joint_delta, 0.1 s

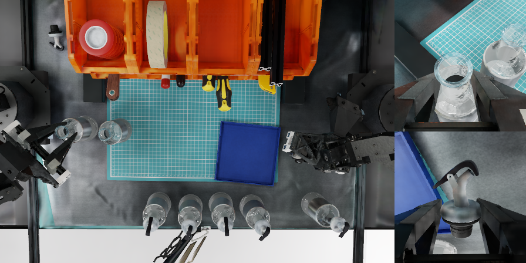R joints 23 -15 61 7 29 129, -109 -251 56, -16 21 -96, -37 -92 -14, 31. L joints -70 -19 60 51 86 -136, -48 281 156, 61 -60 -52, -71 -71 -2, 26. Camera -1 4 866, -7 0 -100, 1 -100 0

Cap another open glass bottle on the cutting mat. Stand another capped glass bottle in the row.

R498498495500498501489 L499501494501500503487
